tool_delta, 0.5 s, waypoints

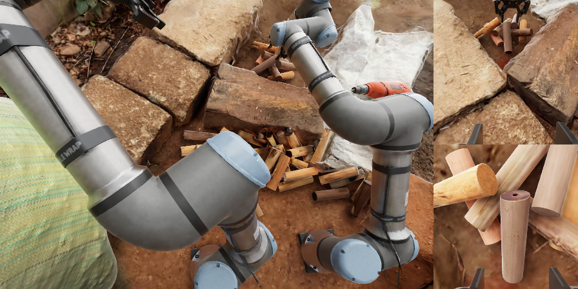R 330 844 718, -21 98 2, 53 13 -84, 61. L -124 469 497, 51 82 26, 44 0 -90, 67. Camera 924, 7 95 30, 100 -7 0

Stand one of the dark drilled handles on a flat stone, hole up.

R476500612486484507500 L500500500500500500499
